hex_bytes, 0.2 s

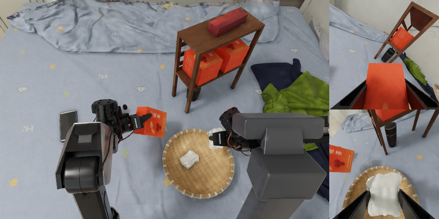R 203 683 315, -30 86 41, 95 24 18, 42. L -62 672 397, 61 48 64, 77 -55 -32, 49. Camera 876, 2 85 53, 100 -2 0

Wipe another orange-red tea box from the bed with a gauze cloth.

8357E17B7825877879FFF8228C58B573781F80BEF0
